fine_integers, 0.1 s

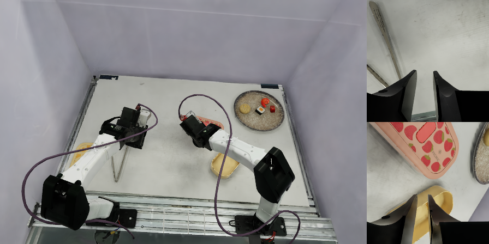R 342 -87 109, 64 -16 -76, 48 -68 55, 15. L 291 224 121, 48 -13 -87, -26 -96 0, 25. Camera -123 32 950, 54 0 -84, 5 -100 3
34153,-8742,10860,24339,9581,7947,1508,29116,22370,12101,29417,-3923,7877,2495

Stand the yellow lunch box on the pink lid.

33256,-10665,9727,25962,6164,6966,3362,29128,22368,12127,29414,-3922,7891,2566
